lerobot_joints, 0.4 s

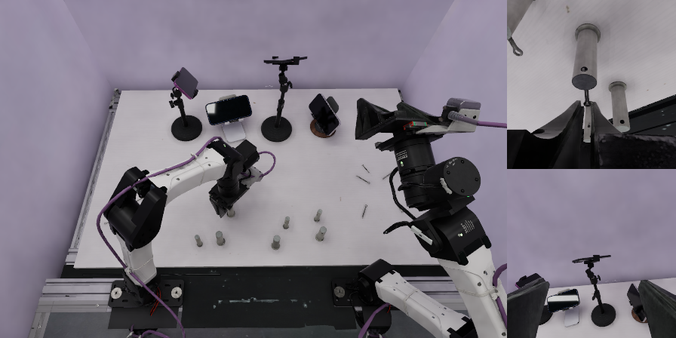R joints 30 42 70 -11 23 11, 240 -234 495, 96 10 28, 19 -93 -30, 86. L joints -43 105 78 -64 0 -1, 216 103 71, 0 0 -100, -67 -74 0, 6. Camera -183 13 960, 52 0 -85, 0 -100 0
{"right_j1.pos": 30.5, "right_j2.pos": 42.2, "right_j3.pos": 69.9, "right_j4.pos": -10.6, "right_j5.pos": 22.9, "right_j6.pos": 11.2, "right_grip.pos": 100, "left_j1.pos": -43.0, "left_j2.pos": 104.5, "left_j3.pos": 78.0, "left_j4.pos": -63.6, "left_j5.pos": 0.4, "left_j6.pos": -0.5, "left_grip.pos": 7}

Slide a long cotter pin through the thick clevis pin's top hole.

{"right_j1.pos": 30.5, "right_j2.pos": 42.2, "right_j3.pos": 69.9, "right_j4.pos": -10.6, "right_j5.pos": 22.9, "right_j6.pos": 11.2, "right_grip.pos": 100, "left_j1.pos": -42.9, "left_j2.pos": 106.1, "left_j3.pos": 80.0, "left_j4.pos": -64.2, "left_j5.pos": 0.4, "left_j6.pos": -0.5, "left_grip.pos": 0}
